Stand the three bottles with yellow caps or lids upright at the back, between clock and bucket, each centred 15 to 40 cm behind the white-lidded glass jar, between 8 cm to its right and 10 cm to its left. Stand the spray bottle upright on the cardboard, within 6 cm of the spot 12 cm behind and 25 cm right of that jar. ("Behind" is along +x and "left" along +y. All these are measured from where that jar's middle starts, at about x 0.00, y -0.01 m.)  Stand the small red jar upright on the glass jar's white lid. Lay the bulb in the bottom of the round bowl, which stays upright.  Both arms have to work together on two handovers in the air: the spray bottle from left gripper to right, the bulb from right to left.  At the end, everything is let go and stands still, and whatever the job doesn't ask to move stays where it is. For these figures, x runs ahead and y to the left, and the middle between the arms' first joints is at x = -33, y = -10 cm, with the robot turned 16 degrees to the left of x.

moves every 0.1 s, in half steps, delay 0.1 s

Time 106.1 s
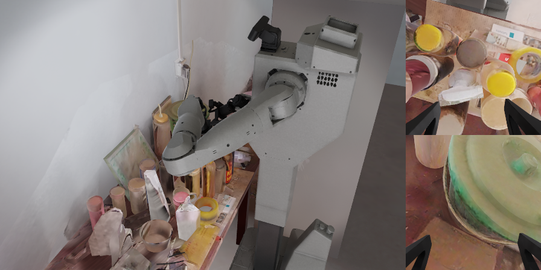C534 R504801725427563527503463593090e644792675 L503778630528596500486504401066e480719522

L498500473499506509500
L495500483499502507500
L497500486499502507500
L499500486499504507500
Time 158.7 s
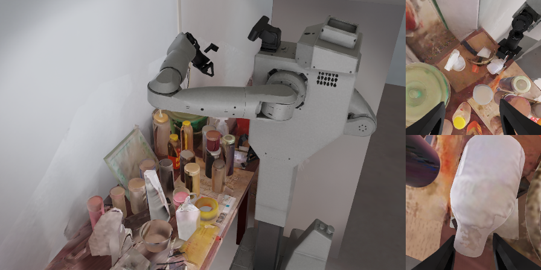C534 R555838681446584490518523596038e681762647 L505722700549583525546499411056e460688580

R492430507496506506490
R481430516489516515490e503490486
R470434521481522523490e495494476
R467442530481524523490
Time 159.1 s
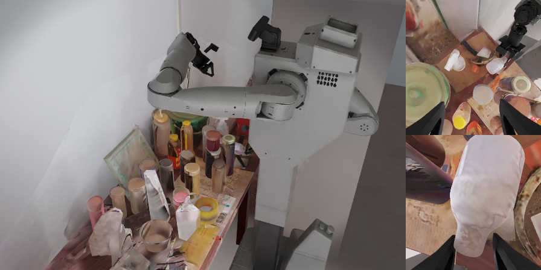C534 R551824684437577489524533591038e681760643 L505722700549583525546499411056e460688580

R466444529481524523490
R463442521478524526490
R460440523476526527490e482508481
R463440526475524525490e487510494
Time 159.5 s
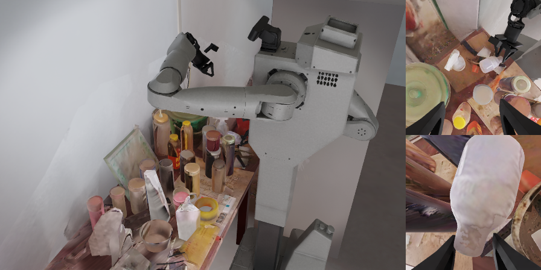C534 R545813689424564491534552579038e676761636 L505722700549583525546499411056e460688580

R467440524477518524490
R467436524477518522490
R463432515473518524490e473514481
R464430512471518525490e481514495
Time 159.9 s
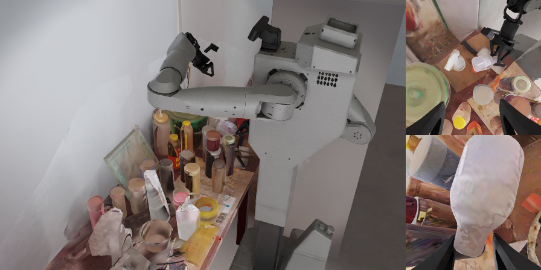C534 R540803693415552491534567566038e672763632 L505722700549583525546499411056e460688580

R471434514472514522490
R475442514475510519490
R474446510477510518490e481514495
R483466507489506511490e501508513
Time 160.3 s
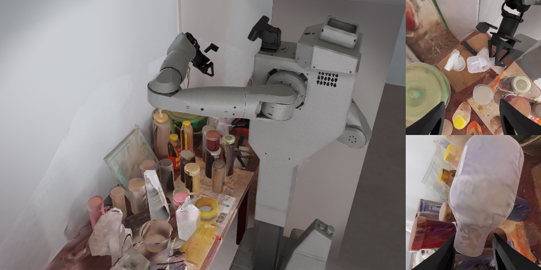C534 R534791695407536490528584547038e667765629 L505722700549583525546499411056e460688580

R496488501
hold
hold
hold
